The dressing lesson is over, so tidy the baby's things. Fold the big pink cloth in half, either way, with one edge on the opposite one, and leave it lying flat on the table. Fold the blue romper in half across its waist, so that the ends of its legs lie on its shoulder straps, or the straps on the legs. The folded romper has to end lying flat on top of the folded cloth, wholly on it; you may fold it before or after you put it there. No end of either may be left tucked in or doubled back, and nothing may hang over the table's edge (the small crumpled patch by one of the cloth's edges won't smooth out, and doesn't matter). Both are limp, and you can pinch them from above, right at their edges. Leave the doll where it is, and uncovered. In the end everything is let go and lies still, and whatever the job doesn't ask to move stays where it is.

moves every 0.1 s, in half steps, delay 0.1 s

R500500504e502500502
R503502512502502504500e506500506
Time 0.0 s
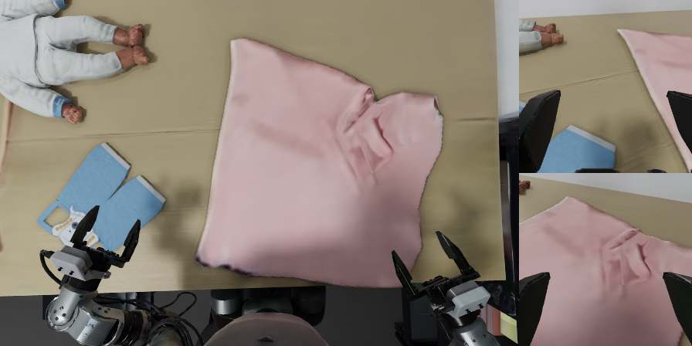C589 R569633217462530587592502540082e559633144 L429638229532528591595494469082e445647165

R507504524504504508500e512500511
R510506538503506512500e517500517
R510510552503508514500e523500523
R513518561501512516500e527498529
R515526567497514518500e529496531
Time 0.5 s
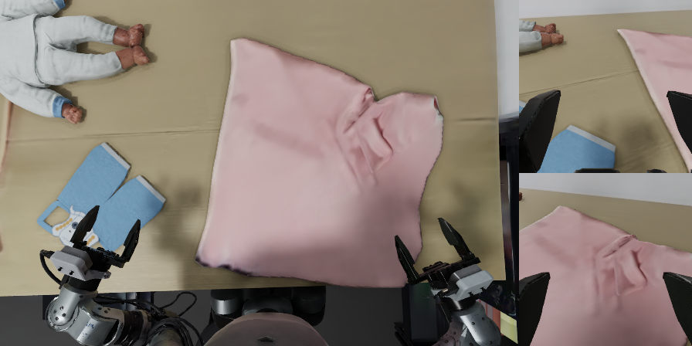C589 R572635224464526590593507535082e563633147 L429638229532528591595494469082e445647165

R517536571493516520500e532494537
R519546571487520517500e532492539
R523556567483524515500e530490541
R527564563477528511500e528488541
R534572556474530505500e528486543
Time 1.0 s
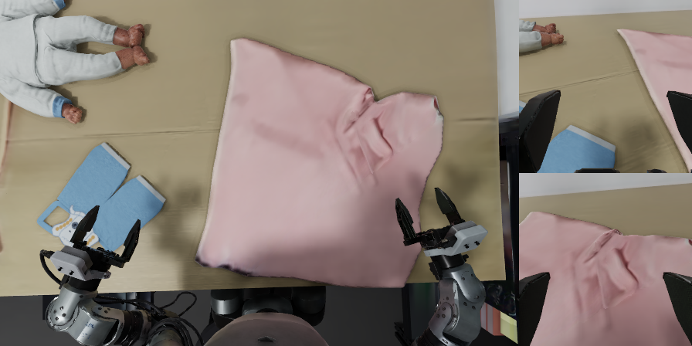C589 R576644239475531592596520519082e569631155 L429638229532528591595494469082e445647165

R538576544472532501500e526484541
R547576530470534495500e522482539
R553572520470534491500e520480537
R560562511471534485500e518480535
R560552501473532483500e517480531
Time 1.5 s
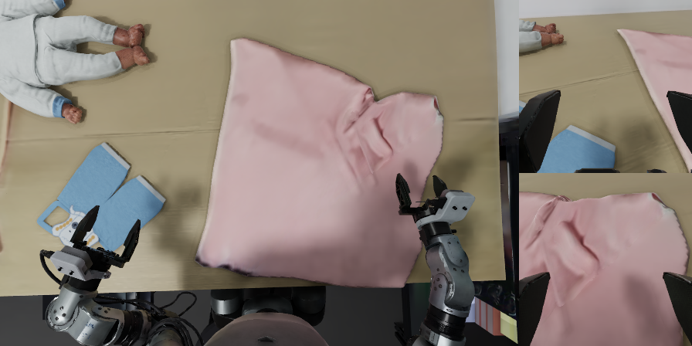C589 R586661247499552586598517491082e575628164 L429638229532528591595494469082e445647165

R558540495477528483500e513482525
R554528492483524483500e511484521
R544516494489520485500e507488516
R530506497492512490500e506492510
R516496503498506496500e504494508
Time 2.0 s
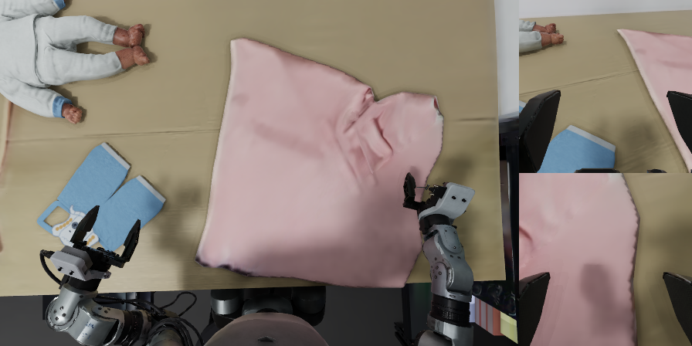C589 R596670245521564574596502471082e577625169 L429638229532528591595494469082e445647165

R510490506
R506488508
R506486508
R506486508
R506486508
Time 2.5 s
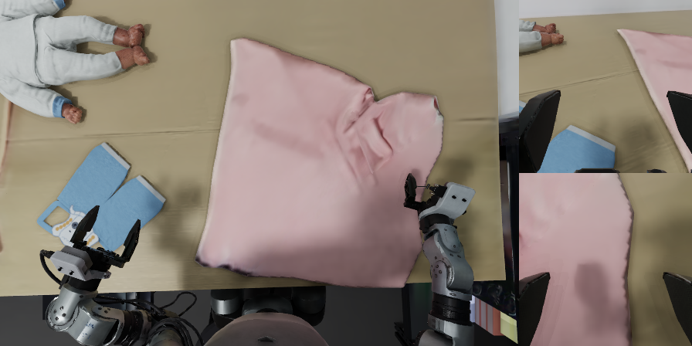C589 R597671244522565573595501470082e578624169 L429638229532528591595494469082e445647165

R504488508
R504492506
R502496502
hold
hold
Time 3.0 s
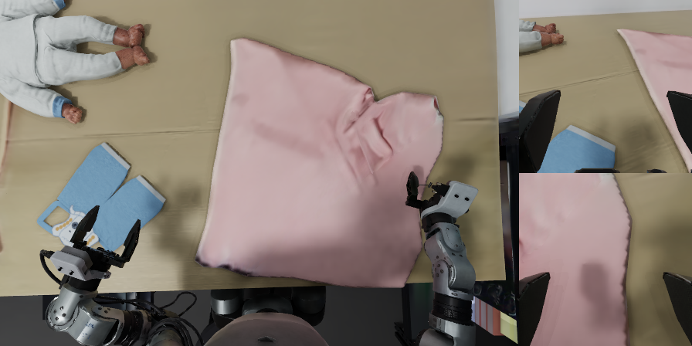C589 R598669245523564574595501470082e578624170 L429638229532528591595494469082e445647165

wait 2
R502504500500500498460
R504510498500500498460
R506514498500500500468
R504518498498500500487
R504516498498498500495
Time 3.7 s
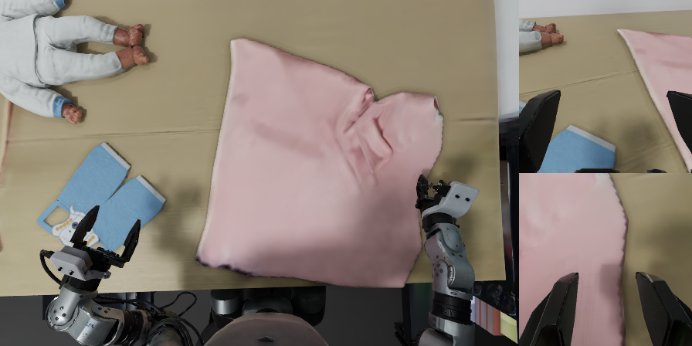C589 R599670245524563574595501469039e577625170 L429638229532528591595494469082e445647165

R504518498
R502514498
R502514500
R502514500
R502518498
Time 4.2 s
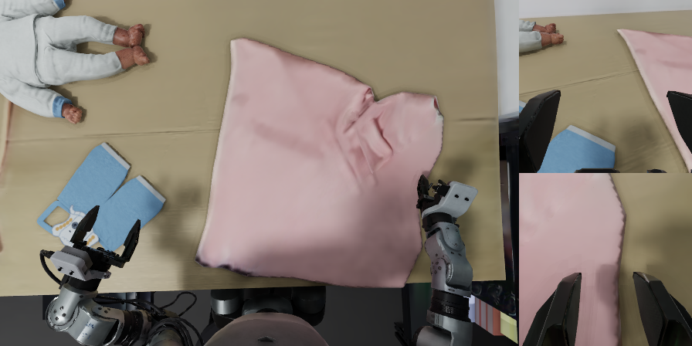C589 R600673245524564574595500469036e577625171 L429638229532528591595494469082e445647165

R500518498
R498518500
R498518500
R498518500
R496520500
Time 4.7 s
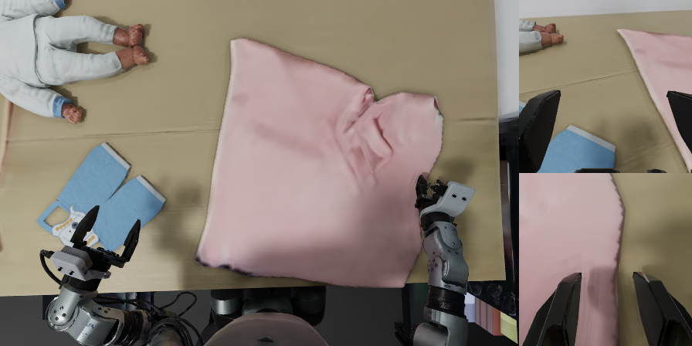C589 R601675245524563574595500469036e576627172 L429638229532528591595494469082e445647165

R496518500
R496518500
R496518500
R496518500
R496518500
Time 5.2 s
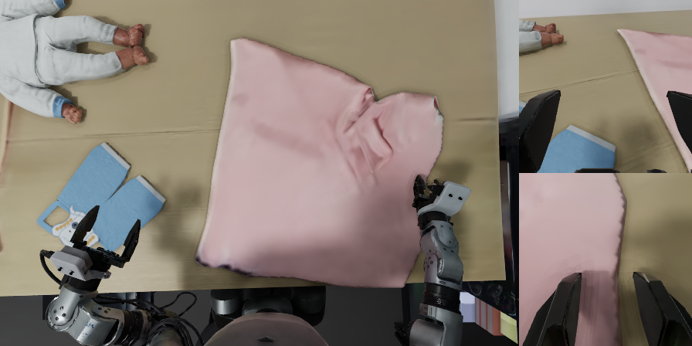C589 R601678245524563574595500469036e575628173 L429638229532528591595494469082e445647165

R496520498
R494522496
R492526494
R500500500500500500500
R500500500
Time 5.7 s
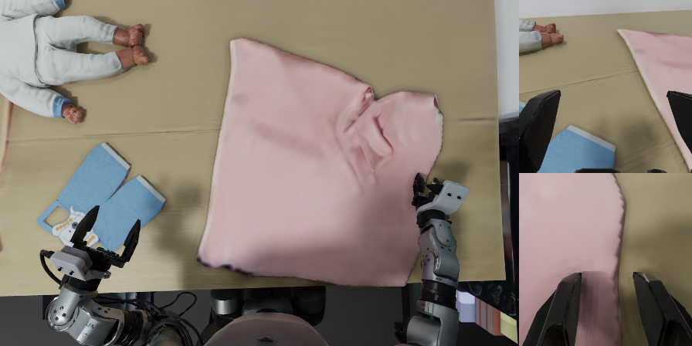C589 R601679246524561575595500469036e575629173 L429638229532528591595494469082e445647165

R496504498
R496504500
R496506498500500500464
R496506498500500500464
R496506498498500500478
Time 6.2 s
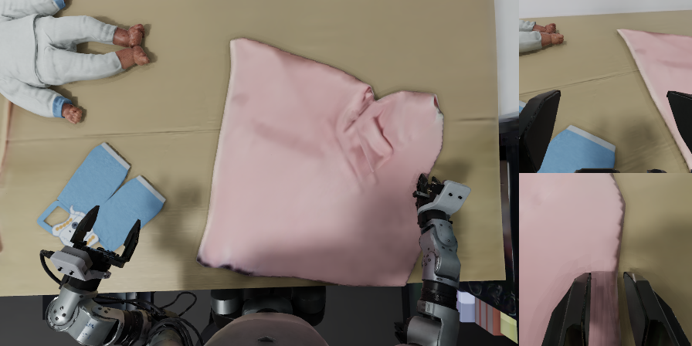C589 R602678246525561576595500469016e575629173 L429638229532528591595494469082e445647165

R494506498498498502490
R494506498498498502490
R496504498498498502490
R496504500
R498504498
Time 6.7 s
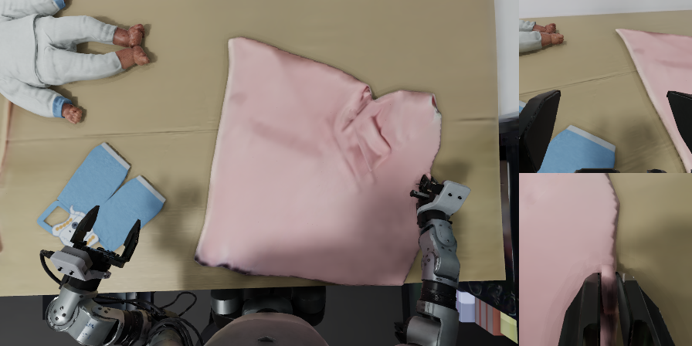C589 R602679246524561576595500469010e575629173 L429638229532528591595494469082e445647165

hold
hold
hold
hold
R501456514498500502491
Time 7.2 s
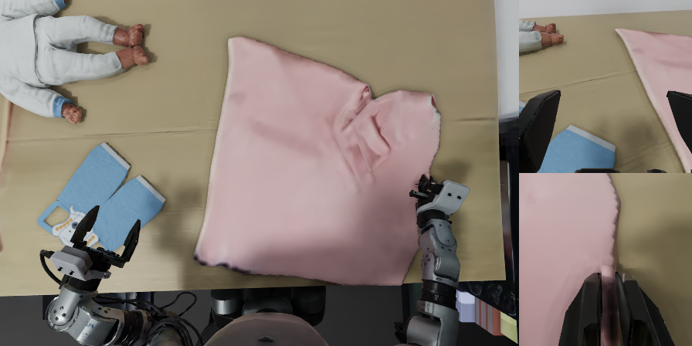C589 R601679246523561576595501470010e575628174 L429638229532528591595494469082e445647165

R503412528498500506491
R494378544504500510491
R488366554510500510491
R475364557512500509491
R470366555514498507491
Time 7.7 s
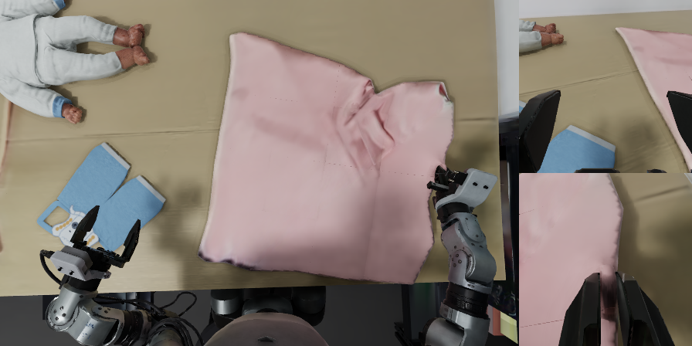C589 R601661252520564574596504471010e579620177 L429638229532528591595494469082e445647165

R454374554514496505491
R444378554514496503491
R428388551514494501491
R418398546514494499491
R418420538514494497491
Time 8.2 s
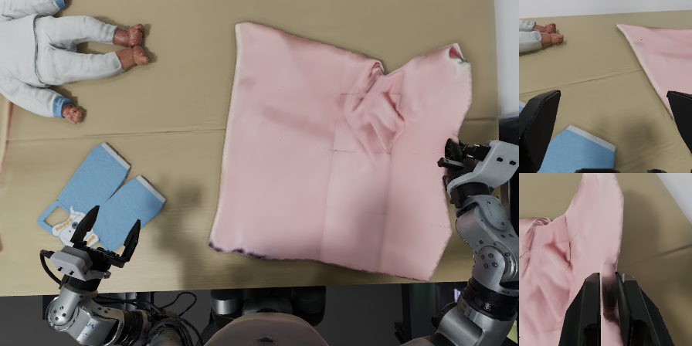C589 R589636264516559579596508475010e580613186 L429638229532528591595494469082e445647165

R423440531512494497491
R431448527512494495491
R451458520510496496491
R449462520510496498491
R437462519512496499491
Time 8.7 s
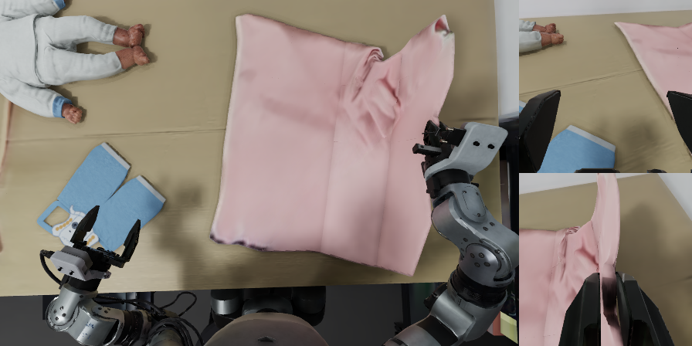C589 R574626270514554583598505480010e576613194 L429638229532528591595494469082e445647165

R421456525514494499491
R445462518512496499491
R445466516510496498491
R435470515512496499491e464516538
R417466518514494501491e454518544
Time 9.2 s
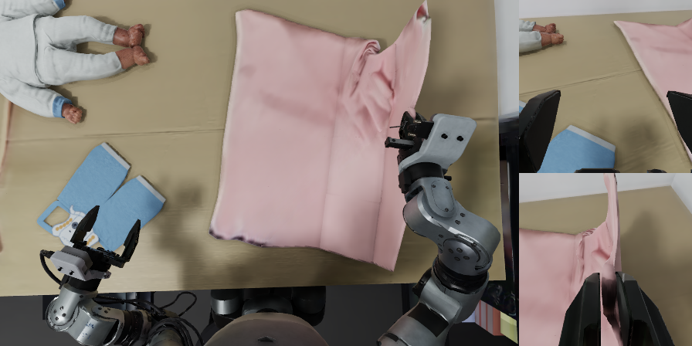C589 R560622274511551585599503485010e572614200 L429638229532528591595494469082e445647165

R445470514512498499491
R453470512512500499491
R435478513510498500491
R417476514510496502491
R441476511510498502491
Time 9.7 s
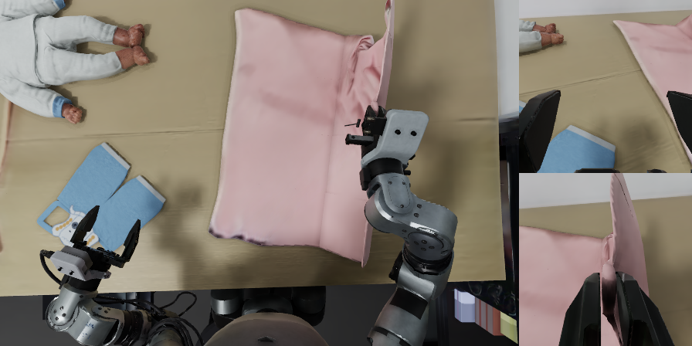C589 R544621276507548587600503491010e564618207 L429638229532528591595494469082e445647165

R444484510510498502491
R433488511508498502491
R415488512508496504491e443510526
R440488509508498504491e457508518
R446496508506498506491
